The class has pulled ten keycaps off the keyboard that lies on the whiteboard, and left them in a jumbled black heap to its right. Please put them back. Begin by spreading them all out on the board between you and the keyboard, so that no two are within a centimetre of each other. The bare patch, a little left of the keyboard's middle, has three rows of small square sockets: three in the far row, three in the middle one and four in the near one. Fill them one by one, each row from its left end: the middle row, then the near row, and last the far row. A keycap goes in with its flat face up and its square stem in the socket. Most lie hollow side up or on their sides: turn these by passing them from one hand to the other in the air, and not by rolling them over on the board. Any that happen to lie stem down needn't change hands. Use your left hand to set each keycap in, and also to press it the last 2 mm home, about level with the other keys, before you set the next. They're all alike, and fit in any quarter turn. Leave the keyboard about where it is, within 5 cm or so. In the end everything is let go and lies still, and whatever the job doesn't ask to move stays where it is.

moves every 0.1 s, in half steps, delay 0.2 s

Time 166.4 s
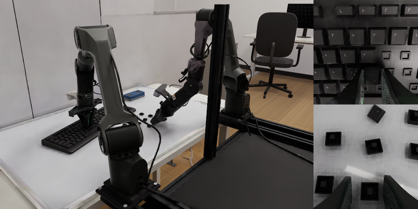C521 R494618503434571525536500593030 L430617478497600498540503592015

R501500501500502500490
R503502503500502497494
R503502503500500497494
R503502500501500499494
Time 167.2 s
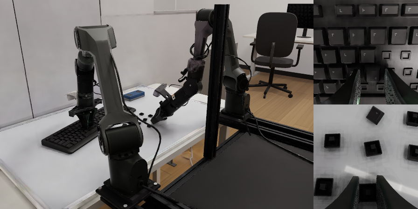C521 R494617504435571526536500593016 L430618478497600498540503592022

R499456496 L500484503
R500464494 L499484501
R500466494 L499486501
R498464493 L499488501
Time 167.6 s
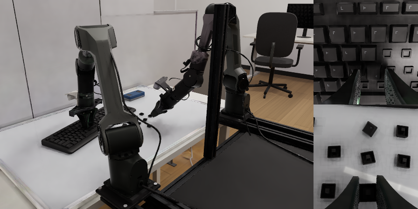C521 R494609505435571527538499593016 L430617477497600498540503592022

R497468494 L497488503
R497472494 L497488503
R498476493 L497490503
R498476493 L499494501
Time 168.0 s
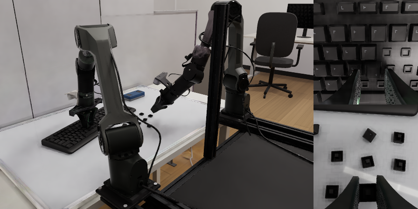C521 R494605505435571527538499593016 L430617477497600499540503592022

R498478493
R496478493
R496484493
R497490492
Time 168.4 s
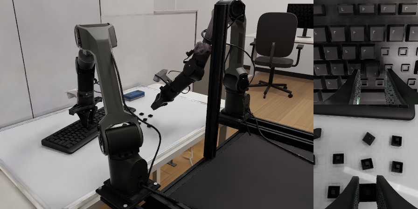C521 R495602505435571527538499593016 L430616478496600499540502592022

R498492493
R498492493
R497494494
R496494493
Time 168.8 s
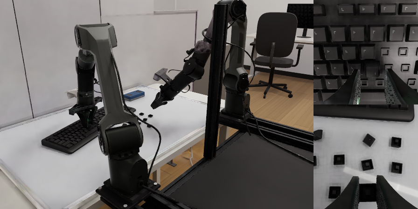C521 R494601505435571527538499593016 L430616478496600499540502592022

R497496494
R497496494
R497496497
hold
